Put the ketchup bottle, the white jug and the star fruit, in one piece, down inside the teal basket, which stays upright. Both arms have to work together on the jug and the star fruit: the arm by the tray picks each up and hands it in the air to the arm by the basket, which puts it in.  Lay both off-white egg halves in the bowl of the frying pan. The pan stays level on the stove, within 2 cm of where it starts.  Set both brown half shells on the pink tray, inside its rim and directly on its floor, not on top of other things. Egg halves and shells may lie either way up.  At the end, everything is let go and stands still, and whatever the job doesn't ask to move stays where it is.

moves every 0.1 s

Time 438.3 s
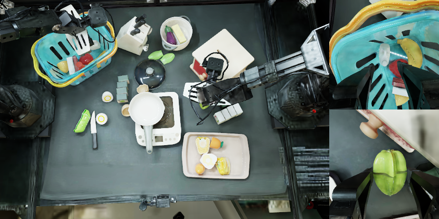C575 R532727321507596528598499479046 L434709369520592533541522412036

R475460495491478512490 L522442501502477470500
R472462498490473515490 L525442502501477469500
R470465501492471517490 L528442502498478469525
R470466503494470517490 L530441501496479469525
R471468503498470517490 L536448493491481469514
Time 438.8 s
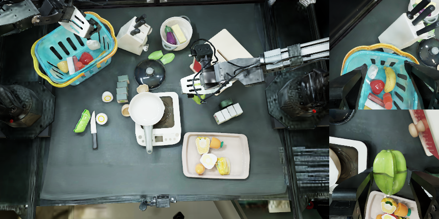C575 R522713322481597513596516523046 L444686371544578544576493435060

R471468504500470518490 L540454484487484469500
R470468503504470519490 L549468469481487472500
R470468504506470519490 L555478458477490474500
R471468504509471519490 L556485446473493478500
R471468504511472519490 L553488440471494480500
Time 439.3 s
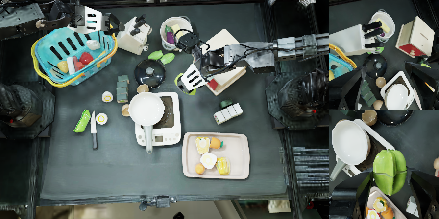C575 R511701324454588505568532566046 L466675356566568532575444464061

R471468504514473519490 L545488436470495483500
R471467504516474519490 L539486434470496484500
R471467504518475518490 L530486442474497488500
R471466505519477518490 L524487450477497491500
R472466505520479517490 L517489464484498494500
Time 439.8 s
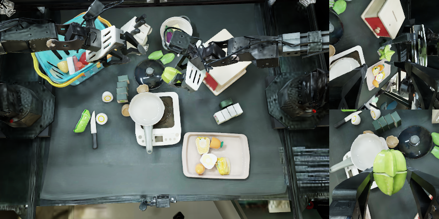C575 R501692326434575502527521594046 L480672332577562511563422499061

R472464505520481517490 L513491474489500495500
R474465504517485515490 L508493486495500497500
R477468504515488514490 L505494493
R481473502510492511490 L503495497
R485477502507495509490 L503496498
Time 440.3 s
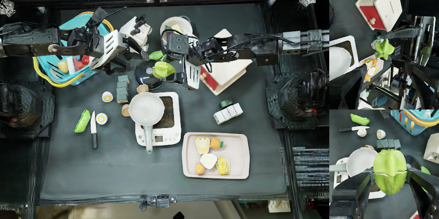C575 R494684327423564502503500600046 L482671327579561507561421506061

R488481501503498507490 L503496498
R490484500501499505490 L503496498
R491486499500500505490 L502497498
R492487500500500504490 L501498499
R492487500500500504490
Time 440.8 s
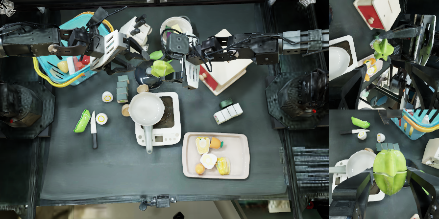C575 R493683328421562502502499600046 L483670327579560507560420505061

R493487500500500504490
R494490500501500503490
R496493500
R498496499
R499499498
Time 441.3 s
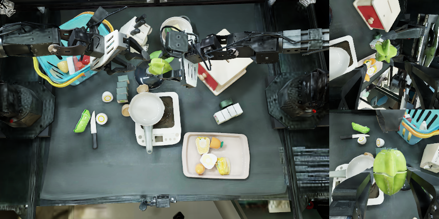C575 R492680328420560503502498600046 L483670327580560507560420505061

hold
hold
hold
L508502500
L516507499
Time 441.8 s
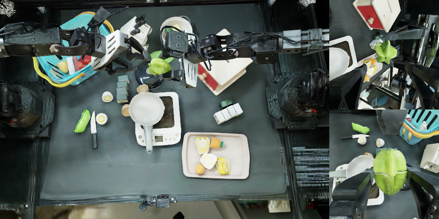C575 R492680328420559503502498600046 L485671327579560507560420504061

L522511499
L524515499
L522515501
L520514501
L515509501
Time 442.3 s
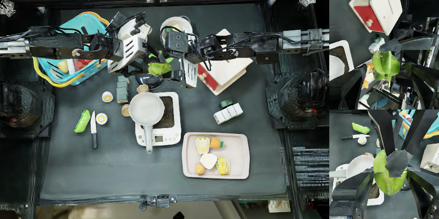C575 R492680328420559503502498600046 L494677327579561507561421505061

L511506499
L506502499
L503500499
L501498500500500499460
L500497500500500499460
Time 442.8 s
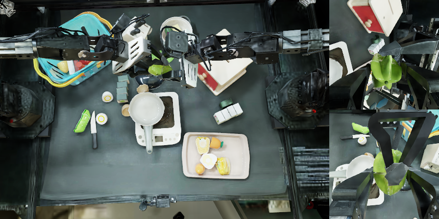C575 R492680328420559503502498600046 L496679327579560507560420505046

L500498500500500499460
L500498500500500500460
L500498500500500500460
L499499500500500500460
hold
hold
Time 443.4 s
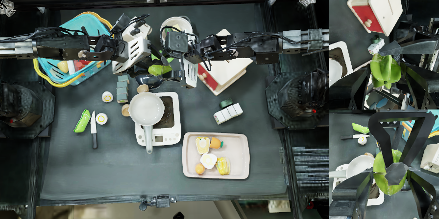C575 R492680328420559503502498600046 L496679327579560507560420505045

R500500500499500500516
R500500500499500500516
R500500500500500500514
hold
R510494500
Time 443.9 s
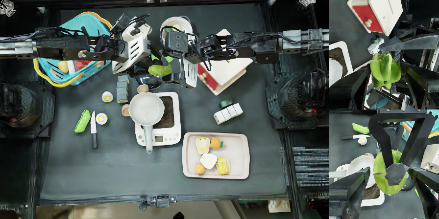C575 R492679328419559502502498600061 L496679327579560507560420505045

R520487499
R528484500 L491494501
R532488500 L482488501
R522499503505495494500 L462493509499498503490
R512508504510489489500 L447503518498495508490
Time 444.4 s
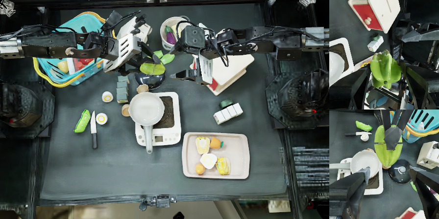C575 R501673327421561501497494600061 L488674327579561507560421505045

R501517504514482484500 L440519530497490513490
R493521504516478481500 L439532536495487518490
R486528505515475480500 L438538538494484520490
R482533506514473479500 L437537540493482521490
R480535507513471479500 L436530541493479520490
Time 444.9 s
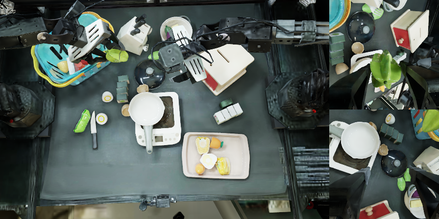C575 R495684328442581493455475586061 L462683342561578516574437525045

R479535507512470480500 L434524541493477519490
R480536506510469481500 L434516541493475517490
R481536507508469481500 L434513541492473517490
R482536507507468482500 L436511538492473515490
R483536507506467483500 L440509536493474513490
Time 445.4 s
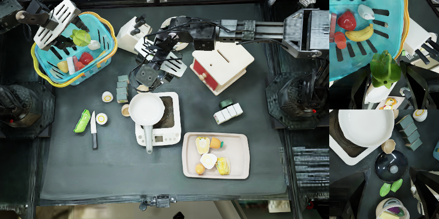C575 R485701330473595486414482548061 L433687358533591525570459558045

R483535506504467485500 L452508530492479512490
R484533505502468487500 L461509524491483512490
R487528504501472489500 L476511515492488509490
R489522503501476492500 L487512509494492507490
R493514501500483494500 L494510504496496504490
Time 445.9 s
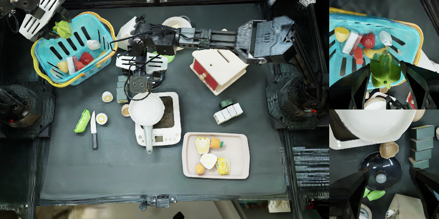C575 R478715332496599483400497506061 L420690365518596521562472574045

R496509500500488496500 L497507503498497502490
R499502499500493498500 L498505502498498501490
R501498498500497499500 L498505502498498501490
R501496498 L498505501498498501490
R502496498 L498505501498498502490
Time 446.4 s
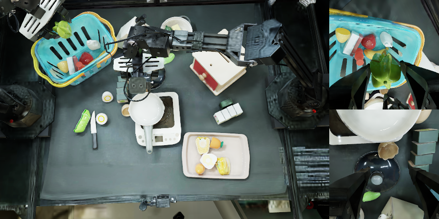C575 R477718333500599483400499498061 L420690366517596521561473574045

R502496498 L499504501
R502496497 L499502501
R501496498
R501496499
R500496500
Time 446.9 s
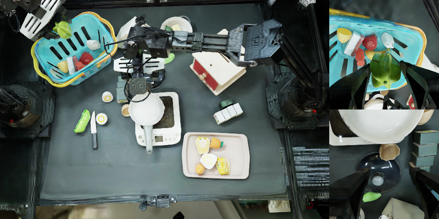C575 R478718332501599483400500498061 L419691366515597520561475575045

R500497500
R500497500
R499497500
R500497500
R500497500
R500498500
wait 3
R500502500495500500495 L508506499498504502490
R499502500491500500495 L516511497496509504490
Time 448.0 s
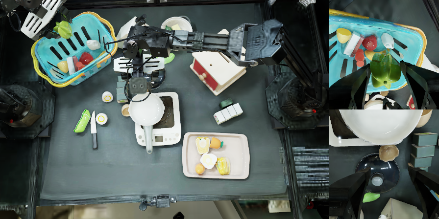C575 R478716331500598480400499496058 L420692367514597518562477575045

R499508501490500500500 L527518495494516507490
R499516504491501499500 L535522493492520509490
R499525501494501499500 L531526492493518508490
R500530497497501499500 L524529493494514506490
R500535494 L514533495497508503490
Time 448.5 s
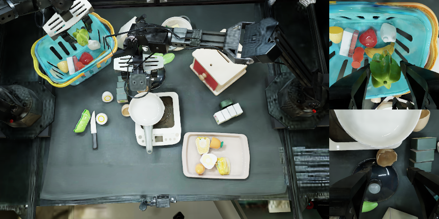C575 R477721331498596472400497497057 L432703366506600506578491562045

R503539493499501497500 L508535496499504500490
R503537492499501497500 L502537496
R503533491 L499537494
R503528493 L498532493
R504524495 L498528492
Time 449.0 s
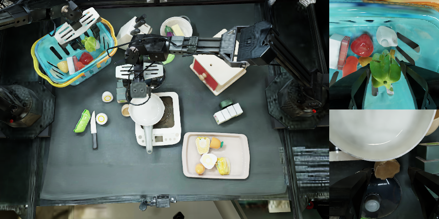C575 R476731328498596472400497497057 L433716367507600506579490561045

R504518497 L497521493
R504515498 L497516493
R504511498499500497460 L497510493498502501514
R505510498499500497460 L497507492498502501513
R504508498499500498460 L497505492499502501510
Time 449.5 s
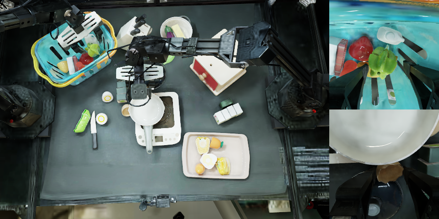C575 R476732328499596472400498497040 L434720367508600506579490560056

R504508498499500498461 L496504493
R503507498499500498461 L496493492
R503507498499500498461 L496482491
R504497503 L501461491503506498500
R504486507 L508444492508510494500
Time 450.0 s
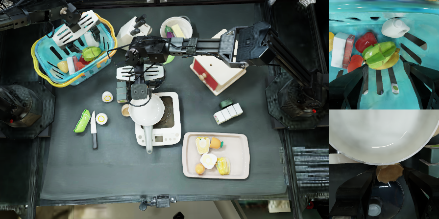C575 R477732328500596472400499497040 L432713364507600506581490558056

R502465515 L517435490514519489500
R500447524 L522433488519525485500
R504444521501504500490 L526435485521528485500
R510451514502507499490 L527437484522529485500
R523466491504517496490 L526445475520531487500
